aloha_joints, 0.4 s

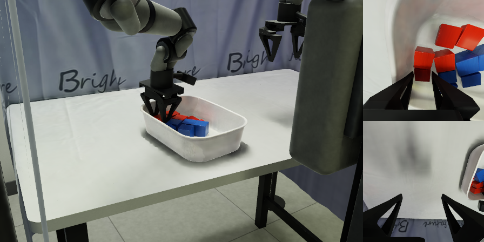R joints -21 82 -21 -140 -22 -47 -83, 307 -184 175, -2 1 -100, 4 100 1, 89. L joints -42 46 -67 -113 -3 68 -44, 396 149 33, 8 2 -100, -97 -25 -8, 41. Camera -378 548 390, 79 -47 -39, -51 -86 0
[-0.738, 0.795, -1.169, -1.980, -0.044, 1.195, -0.768, 0.45, -0.375, 1.433, -0.374, -2.451, -0.378, -0.814, -1.444, 0.99]

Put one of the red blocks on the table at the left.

[-0.734, 0.794, -1.169, -1.979, -0.049, 1.185, -0.760, 0.20, -0.461, 1.388, -0.492, -2.422, -0.422, -0.820, -1.441, 0.52]
